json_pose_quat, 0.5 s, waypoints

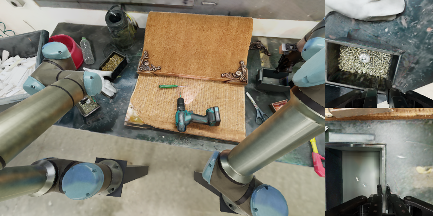R 633 -540 71, 2 3 -100, 99 -11 2, 7. L 345 492 111, -19 21 -96, -57 -82 -6, 16. Camera 85 3 767, 36 9 -93, 11 -99 -6
{"right": {"position": [0.633, -0.540, 0.071], "rotation": [0.007, -0.744, -0.668, -0.019], "gripper": 0.007}, "left": {"position": [0.345, 0.492, 0.111], "rotation": [0.072, -0.945, 0.294, 0.122], "gripper": 0.016}}

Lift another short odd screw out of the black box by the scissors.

{"right": {"position": [0.635, -0.539, 0.067], "rotation": [0.001, -0.744, -0.668, -0.003], "gripper": 0.000}}
